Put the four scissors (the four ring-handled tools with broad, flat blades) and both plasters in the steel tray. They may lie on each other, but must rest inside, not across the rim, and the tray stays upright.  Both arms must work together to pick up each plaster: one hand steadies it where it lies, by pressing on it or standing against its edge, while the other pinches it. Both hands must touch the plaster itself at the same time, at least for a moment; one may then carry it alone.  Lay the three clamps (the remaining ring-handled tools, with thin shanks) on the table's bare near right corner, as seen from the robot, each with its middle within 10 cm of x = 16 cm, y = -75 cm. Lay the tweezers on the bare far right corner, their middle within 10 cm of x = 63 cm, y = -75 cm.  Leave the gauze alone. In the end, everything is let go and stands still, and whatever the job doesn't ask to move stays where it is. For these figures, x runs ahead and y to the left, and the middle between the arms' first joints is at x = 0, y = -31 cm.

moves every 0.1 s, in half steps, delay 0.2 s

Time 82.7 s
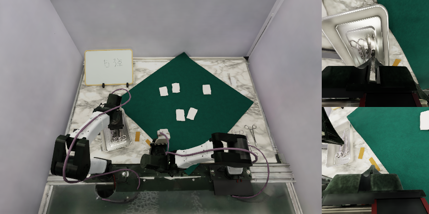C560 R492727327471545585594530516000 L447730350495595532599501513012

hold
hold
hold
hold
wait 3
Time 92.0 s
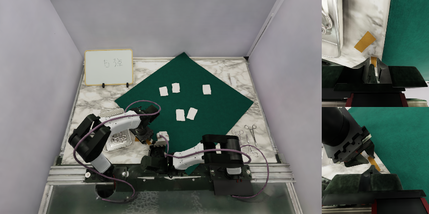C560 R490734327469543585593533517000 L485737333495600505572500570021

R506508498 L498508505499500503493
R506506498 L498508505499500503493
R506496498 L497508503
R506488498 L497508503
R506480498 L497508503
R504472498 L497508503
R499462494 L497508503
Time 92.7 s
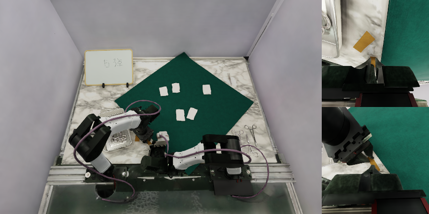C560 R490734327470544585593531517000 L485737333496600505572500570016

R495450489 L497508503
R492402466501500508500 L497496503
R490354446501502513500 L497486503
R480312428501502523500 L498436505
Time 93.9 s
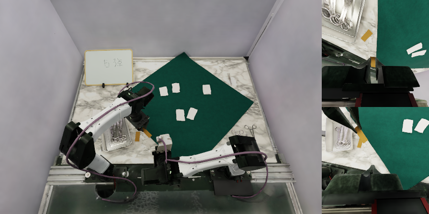C560 R500714312477554581597512520000 L478711341496600506570498571016

R447420503511508545500 L360488569502534499490
R450426504509506542500 L363492576504536498490
R463440505508506534500 L364496584506538498490
R476460506506504524500 L371516586508538499490
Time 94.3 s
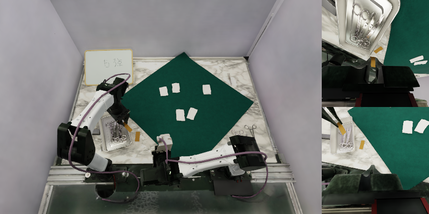C560 R498710312475551582597517518000 L454711348494600501572504569016

R486478504504502514500 L377532583510536498490
R494496501 L407554568511532500490
R497504499 L431564558513526499490
R502508499 L461558547515520500490
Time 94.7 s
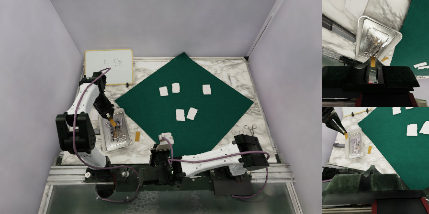C560 R494703313471544585594529517000 L435716357495600498578505562016

R504510498 L478554531513516501490
R506510498 L485544522509510501490
R506510499 L487534521509508501490
R506510499 L487526521509506501490
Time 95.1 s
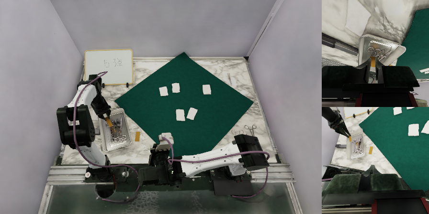C560 R493702313470544585594531517000 L430725361496600501583503556016

R506510499 L487524516507504501490
R506510499 L488520514507504501490
R506508499 L488518514506502499490
R506508499 L489514511504504500490
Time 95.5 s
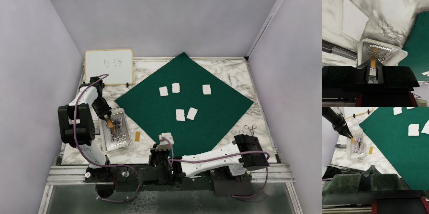C560 R493703313470544585594531517000 L430729362495600502583503555016

R504506498 L489508511
R502504499 L489504509
L489502509
L488502507
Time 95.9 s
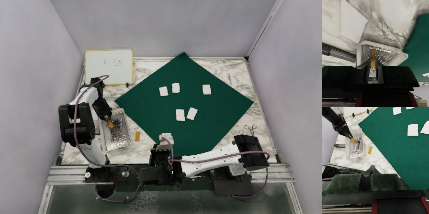C560 R494703313471544585594530517000 L430731363496600503584502555016

L490502507
L490500507
L493500505
L497500503
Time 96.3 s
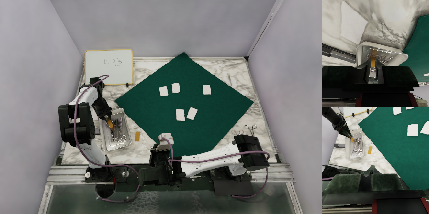C560 R494703313471544585594529517000 L429731363495600503584502554016

hold
hold
hold
hold
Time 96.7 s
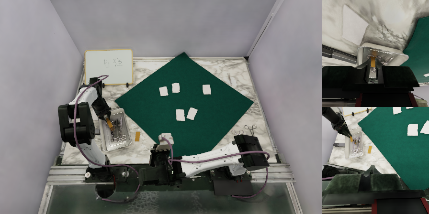C560 R494704312471545584594529517000 L429731363495600504585502553016

L500506500
L500512500
L500514500500498500520
L499516498500498500520
L501512497500498500518
L499506498
L501492497
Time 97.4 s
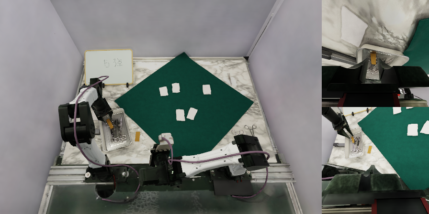C560 R494704312471545584594529517000 L429733364495600504585502553034

L501480497
L501440497
L501398497
L513382499503504501500
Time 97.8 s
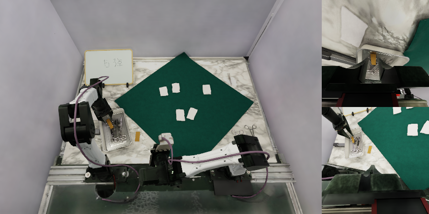C560 R494704312471545584594529517000 L429733364495600504585502553035

L525380493504508500500
R493502505501498497500 L566418467503524501500
R488504512501494493500 L603454447498536501500
R461516541506478473500 L640480436498550501500
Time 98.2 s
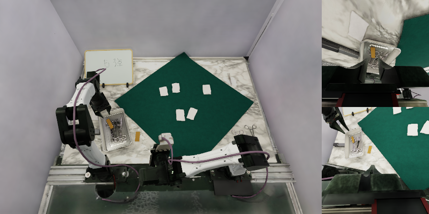C560 R494704312471545584594529517000 L429721365495600506585501553035

R432530564512462456500 L651494426498556501500
R402546596523446438500 L648500428498554501507
R378558607531430426500 L645500433500552500507
R376558592535426429500 L627506446502542499506
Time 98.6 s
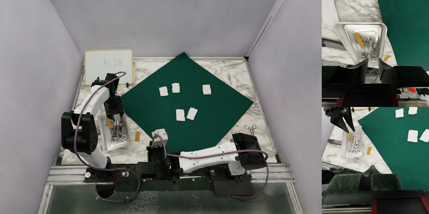C560 R489707321470547583595511528000 L453718356497600505598502522037

R380550580537426439500 L610512453504534498500
R407546553529442461500 L570530470504518498500
R433548531522460480500 L540548483504506498500
R455542513514476496500 L517558493
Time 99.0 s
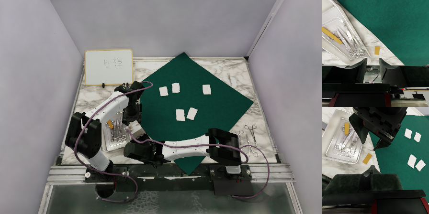C560 R478718333465549580583476551000 L471720348499600505600501498042

R468544503508486503500 L510560498
R481542502504492505500 L509544505
R489540500502494506500 L510530509506496499500
R493532499500496504500 L510516509506496499500
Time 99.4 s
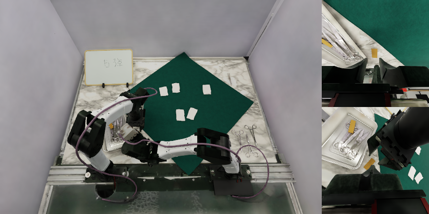C560 R472725336458546578574466559000 L472729346499600504600502496042

R495524498500496504500 L509508505
R495518498 L504506500
R496516500 L503504497
R497518499 L502504495
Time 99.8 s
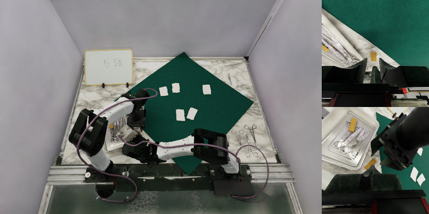C560 R471726336458546578573466559000 L473731347500600506600500497042

R499518498 L501504493
R499518498 L502502495
R500514500
R498504501
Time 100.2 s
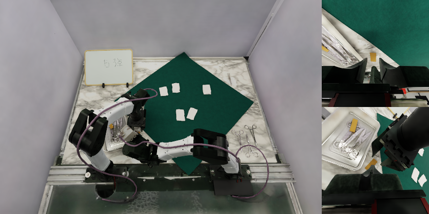C560 R471728336456545578573467560000 L474731347500600506600500498042

hold
R498496501
hold
hold
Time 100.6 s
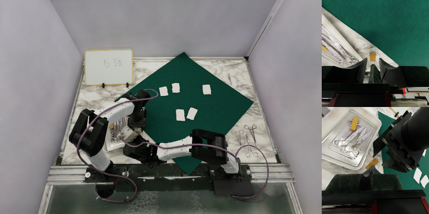C560 R471729336456545577573468561000 L474731347499600506600501498042

hold
R501498502 L499502503
L501502506
R502502504 L501514506
R500506504 L501526506
R500518504 L501530506
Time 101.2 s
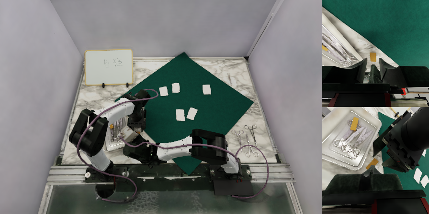C560 R470729336456545577573468561000 L474731347498600506600502499042

R499530503 L499532503
R500536500 L500526504
R502538499 L501522506
R500528500 L501518506
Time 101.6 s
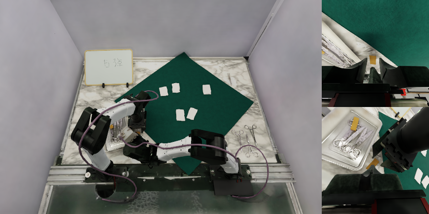C560 R470731336455545577573468561000 L474735347498600506600502499042

R498520501 L500518504
R498516501 L499512503
R498516501 L498510501
R500514500 L498508501
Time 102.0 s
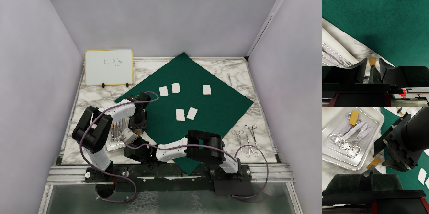C560 R470735336455545577572467561000 L474737347499600506600502499042

R503514501 L498508501
R504514500 L498508501
R504514500 L498508501
R504514500 L498508501
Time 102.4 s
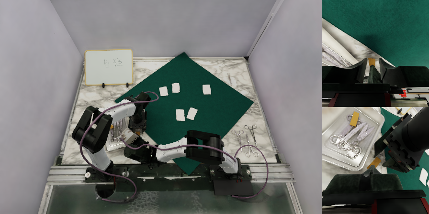C560 R470735336455544577573468561000 L474737347499600506600502499042

R504514500 L498508501
R506514499 L498508501
R506514499 L498508501
R506514499 L498508501
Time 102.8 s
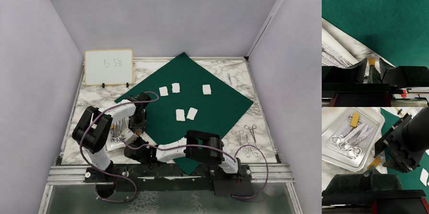C560 R469735336454544577573469561000 L474737347499600506600502499042

R506514499 L498508501
R506514499 L498508501
R506512499 L498508501
R508512499 L498508501
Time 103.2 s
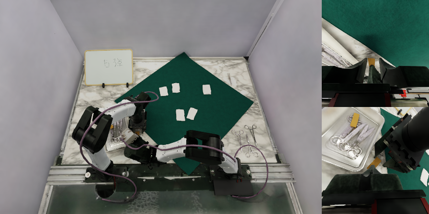C560 R469735336454543578573469561000 L474737347499600506600502499042

R508512499 L496508502499502498489
R506512499 L494508502499502498489
R506512499 L492508501500502500473
R506512499 L493508499498502501480
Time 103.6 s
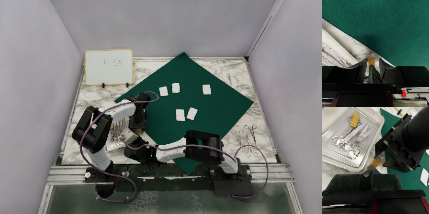C560 R469735336454543578573469560000 L474737347499600507600501498037

R506512498 L493508499498502501485
R506512498 L495508498497502499492
R506512498 L495508498497502499492
R506512498 L494508496497502499492
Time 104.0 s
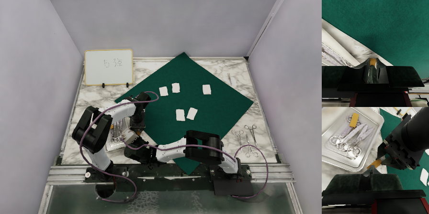C560 R470735336455543578574469560000 L474737348499600507600501498022

R506510498 L495508498
R506508498 L495508498
R506502498 L494508496
R506498498 L494506496
R506494498 L494506496
R506488498 L494508496
R511476491 L495508498
R516464482 L495506498
R545418448 L495496498
R572374415 L495484498
R592342389 L494436496
R581312378503504516500 L495388498
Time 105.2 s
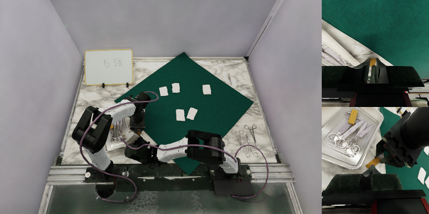C560 R474734334457547577571465561000 L474737348499600507600501498022

R552332414507508525500 L496350500
R543374453508514525500 L499326507505500496490
R527422491509516520500 L472366501503504497490
R514442503508516518500 L444412491496506502490
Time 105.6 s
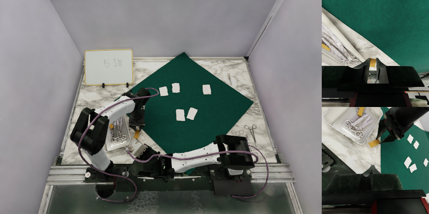C560 R485718316454551573566464566000 L474727349499600506600501497022

R501438508508512523500 L393460489493514503490
R490432507507510525500 L367480498494522502490
R485430506507510527500 L350490506499528498490
R485428506507510527500 L348498506501536497490
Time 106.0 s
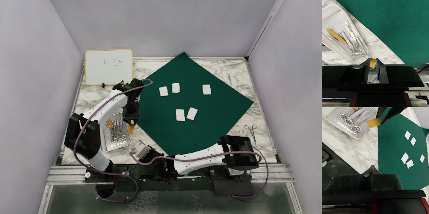C560 R490718315459553574566462564000 L465716350498600506600502497022

R485430506507508527500 L379518508502536495490
R484436503506506524500 L412536512504536494490
R483452501504504520500 L455542513506530493490
R483474496503502512500 L485542515508524492490
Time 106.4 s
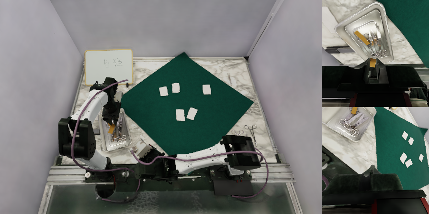C560 R490714316459549577570464561000 L441719351497600503599504490022

R486492497 L503536516508516492490
R492502497 L507530517508510492490
R495506498 L506520515506506493490
R497510499 L508516514506504493490
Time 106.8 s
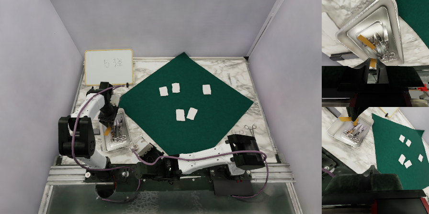C560 R488708316456544578574468559000 L437726351498600503598503481022

R497510499 L507512510504502494490
R499510498 L508512508504502494490
R499510498 L507506506502502495490
R500510500 L507500506502502495490
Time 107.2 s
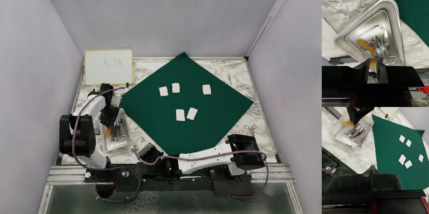C560 R488708316456544578574468559000 L437729352498600505598503479022

R500508500 L507496506502502495490
R500506500 L506494504502502495490
R499502498 L508494503502502495490
L508494503502502495490
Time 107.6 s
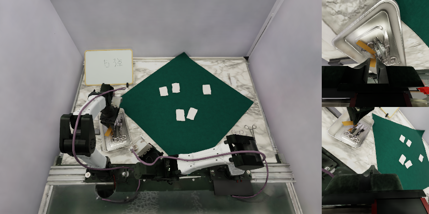C560 R488709316457544578574468559000 L437730352498600505598503479022

L505494502
L505494502
L503494503
L501494502
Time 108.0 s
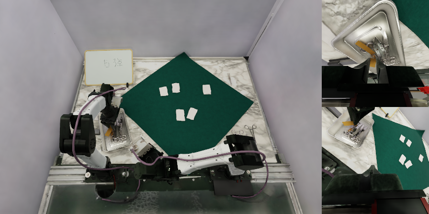C560 R488709316457544578574468559000 L438730352499600505598502479022

L499494503
L499494503
L499494503
L499494503
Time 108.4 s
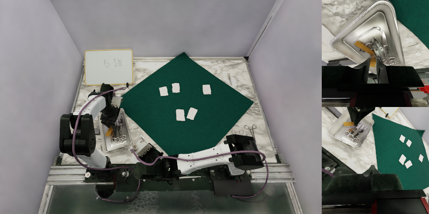C560 R488709316456544578574468559000 L438730352501600505598501478022

L499494503
L499496503
L499496503
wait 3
R503500501500498500540 L498504501
R503500501500500500540 L499510503
R503500501500500500540 L499514503500498500520
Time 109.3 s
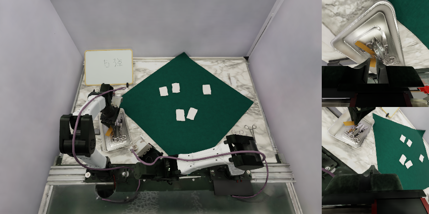C560 R488709316456545578574468560003 L438730352501600506598501478022

R503500501500500500523 L501516502500500500520
R503500501500500500519 L501516502500500500517
R503500501500500500511 L500514500
L499504498
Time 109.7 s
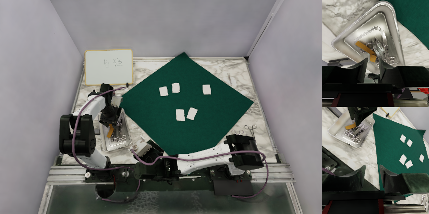C560 R488709316456545578573468560054 L438730352501600506598501478040

L500492496
L500454496498500501510
L500414496498500501510
L496394502506498499517
L493396499512498497510
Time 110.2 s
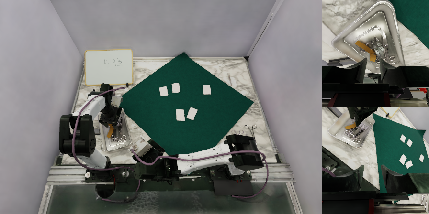C560 R488709316456545578573468560059 L438728352501600506598501478046

L487428484517496495507
L483454477518496492500
L487474484518498492500
L494490485513500494500
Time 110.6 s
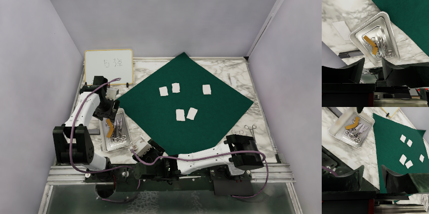C560 R488709316456545578573468560059 L436713354501599516598502481060

L501506493505504496500
L506514498
L504516500
L503514501
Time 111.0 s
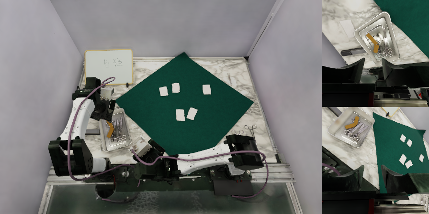C560 R488710316456545578573468560059 L434708352503597524598501483060

L503514501
L503510501
L501508502
L501504502
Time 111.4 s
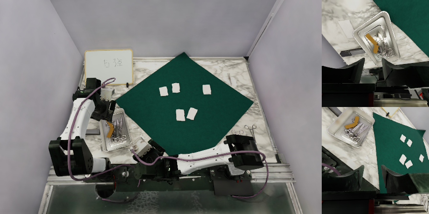C560 R488710316456545578573467560059 L435710352504597524598501481060

hold
hold
hold
hold
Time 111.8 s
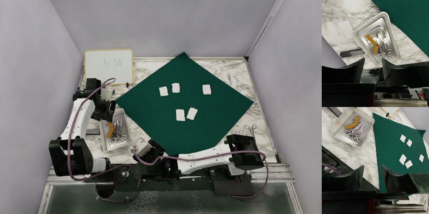C560 R488709316456545578573468560059 L435710352504597524598501481060

hold
hold
hold
hold
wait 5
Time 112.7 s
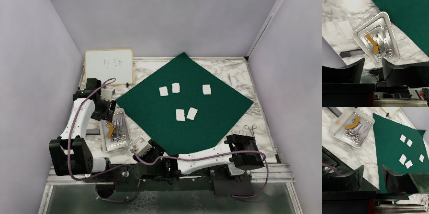C560 R488709316456545578573468560059 L435710352504597524598500481060

hold
hold
hold
hold
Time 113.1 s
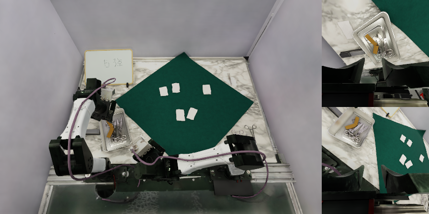C560 R488709316456545578573468560059 L435710352504597524598500481060

done
